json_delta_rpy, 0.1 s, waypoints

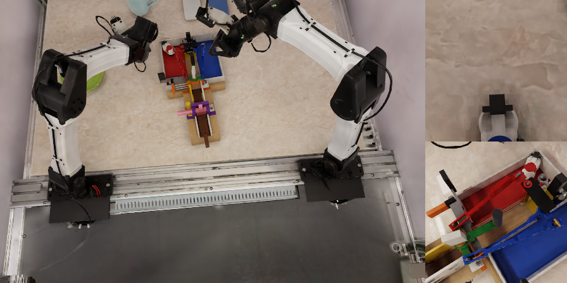R 347 -53 196, 14 63 -76, 90 -41 -17, 33. L 483 240 32, 61 35 -71, 50 -87 0, 26. Camera -143 -11 912, 28 -2 -96, -8 -100 0

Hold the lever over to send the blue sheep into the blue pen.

{"right": {"position": {"x": 0.6, "y": 0.5, "z": 0.5}, "rotation": {"roll": 0.1, "pitch": -0.3, "yaw": 0.3}, "grip": 0.34}, "left": {"position": {"x": -3.7, "y": -0.3, "z": 24.0}, "rotation": {"roll": 0.1, "pitch": -0.4, "yaw": 0.0}, "grip": 0.14}}
